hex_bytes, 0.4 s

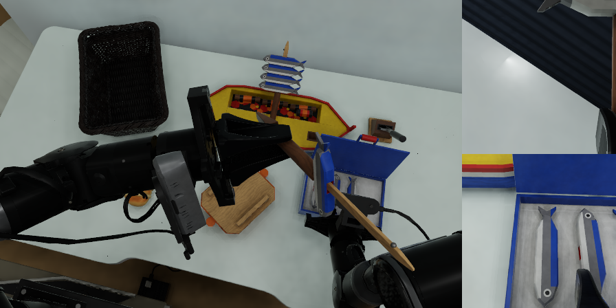R 226 749 176, 14 67 73, 98 0 -19, 30. L 51 343 147, 98 -17 9, 19 84 -51, 14. Camera 823, 0 93 37, 100 0 0

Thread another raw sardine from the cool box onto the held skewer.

80E7F6856801806803AE778D8587E47BE815867FFF
